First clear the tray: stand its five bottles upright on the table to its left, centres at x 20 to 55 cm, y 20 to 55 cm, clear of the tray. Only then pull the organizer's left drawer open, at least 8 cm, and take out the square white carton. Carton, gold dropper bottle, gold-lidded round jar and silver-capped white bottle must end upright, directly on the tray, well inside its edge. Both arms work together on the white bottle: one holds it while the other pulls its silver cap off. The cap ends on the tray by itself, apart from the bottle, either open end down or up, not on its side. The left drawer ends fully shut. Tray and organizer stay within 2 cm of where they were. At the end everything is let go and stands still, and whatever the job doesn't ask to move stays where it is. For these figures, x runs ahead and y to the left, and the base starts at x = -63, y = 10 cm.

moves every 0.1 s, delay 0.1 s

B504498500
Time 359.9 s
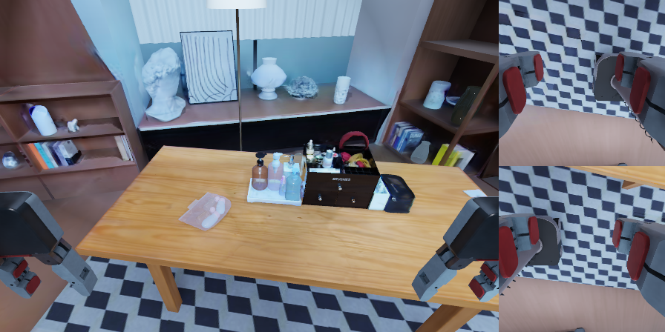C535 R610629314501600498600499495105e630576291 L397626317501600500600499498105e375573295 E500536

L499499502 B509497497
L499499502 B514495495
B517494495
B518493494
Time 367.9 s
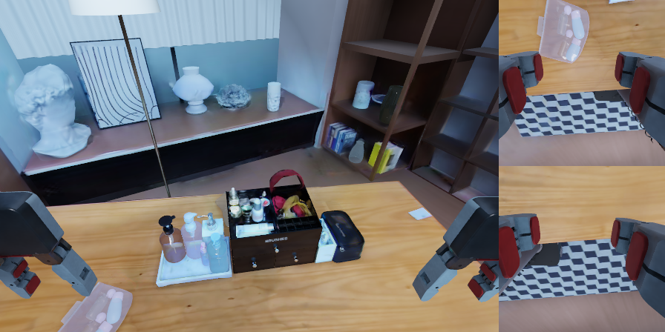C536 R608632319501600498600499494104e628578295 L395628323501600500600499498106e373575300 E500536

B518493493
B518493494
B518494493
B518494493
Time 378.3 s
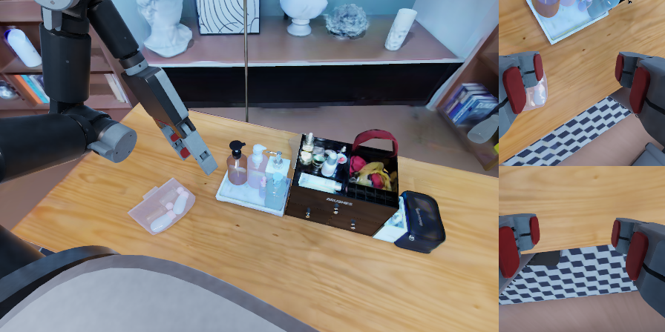C552 R635626258500600498588499452105e642572228 L464624354533593486564467431106e414576339 E527552

L519502510502509488500e500509496
L517502511502508487500e500510495
L516503513503507487500e500510495
L515503515505507488500e500510495
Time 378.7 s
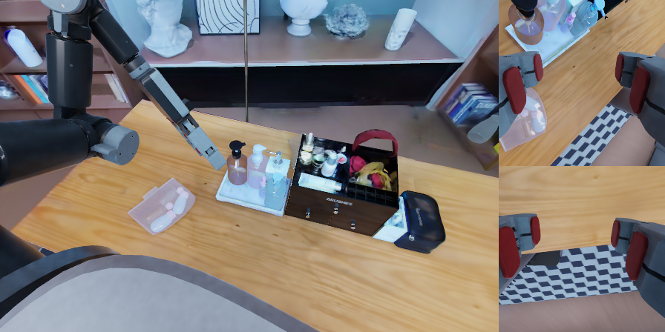C552 R635626258500600498588499452105e642572228 L473625359548586484547459422106e414580338 E527552

L513504515506507488500e500509495
L512506516506507488500e500510495
L509507517507506489500e500509495
L507508518507505490500e500510494
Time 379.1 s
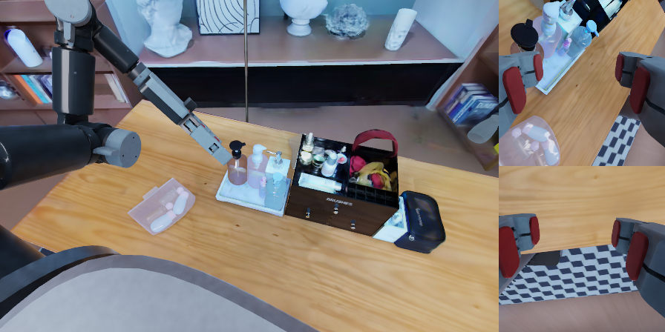C552 R635626258500600498588499452106e642572228 L479627366562577486529460413106e414584335 E527552

L506509518508504490500e501509494
L504511517509504491500e501510493
L502512517509503492500e500509494
L501513516508503493500e500508494
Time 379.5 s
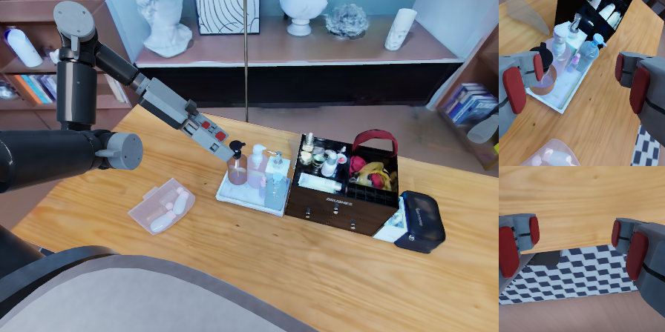C552 R635626258500600498588499452105e642572228 L481631375572569491518469406106e414588333 E527552

L500514515508503494500e501507495
L498515513509502495500e501508494
L497515512509502495500e501508494
L497516511508502496500e500506495
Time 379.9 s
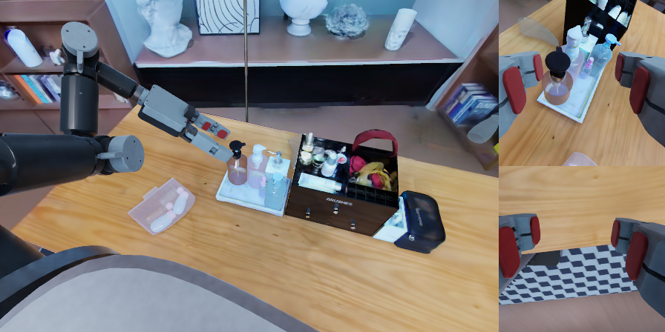C552 R635626258500600498588499452104e642572228 L480637381578563497511482402106e415592330 E527552

L497515510507502497500e500505496
L497515508507502497500e501505496
L497514507506501498500e501506495
L497513506506501498500e501505496
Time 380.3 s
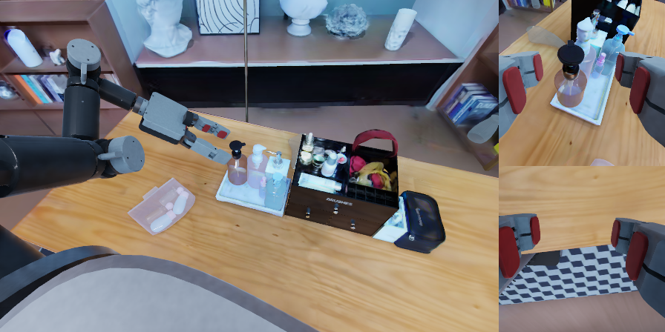C552 R635626258500600498588499452105e642572228 L479643386581559502507493400106e415594328 E527552

L497512504505501499500e501504496
L497510503504500499500e501504497
L497508503503500499500e501503498
L499506502502501500500e500501499
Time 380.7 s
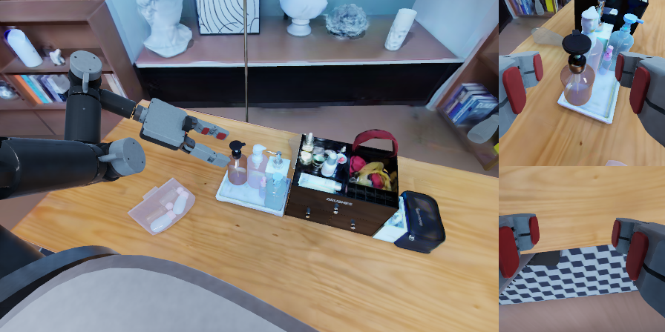C552 R635626258500600498588499452105e642572228 L478648387582557506506501400106e415596327 E527552

L500503501e500501499
L500501500e500501499
hold
hold
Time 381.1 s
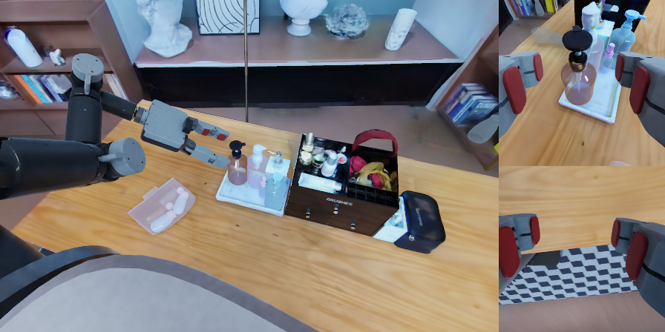C552 R635626258500600498588499452104e642572228 L478649388582557506505502400106e415596327 E527552

hold
hold
hold
hold
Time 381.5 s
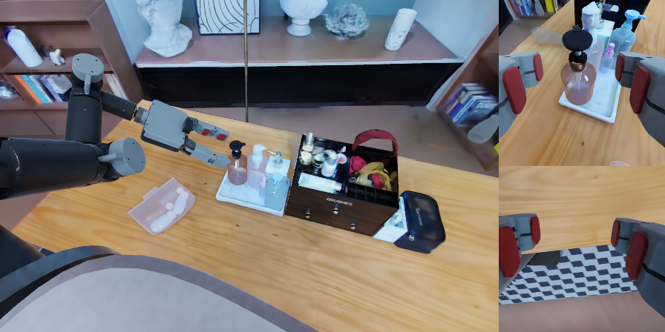C552 R635626258500600498588499452105e642572228 L478649388582557506505502400106e415596327 E527552

hold
hold
hold
hold
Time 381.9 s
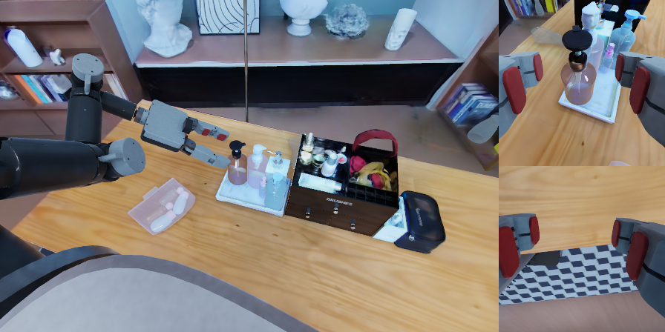C552 R635626258500600498588499452106e642572228 L478649388582557506505502400106e415596327 E527552

hold
hold
hold
hold
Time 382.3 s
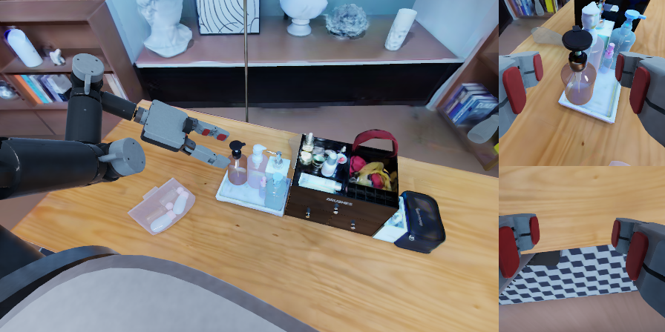C552 R635626258500600498588499452105e642572228 L478649388582557506505502400106e415596327 E527552

hold
hold
hold
hold
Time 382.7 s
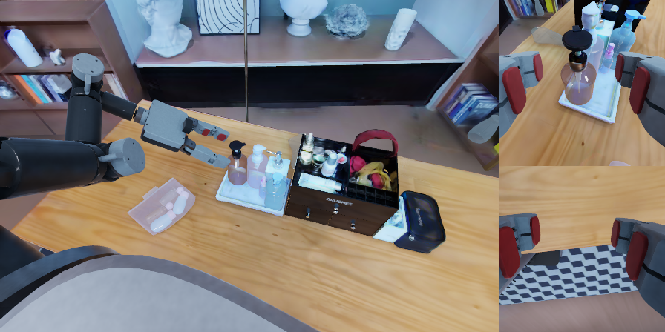C552 R635626258500600498588499452105e642572228 L478649388582557506505502400106e415596327 E527552

hold
hold
hold
hold
